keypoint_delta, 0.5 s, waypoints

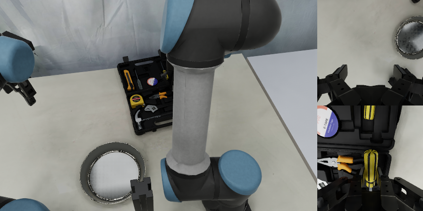R 80 825 737, 6 98 -17, 94 0 34, 22. L -391 547 449, 0 100 -3, 87 -1 -49, 85. Camera 883, 0 80 61, 100 -1 0

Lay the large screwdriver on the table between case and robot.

R520460419521500509479500495 L500500500
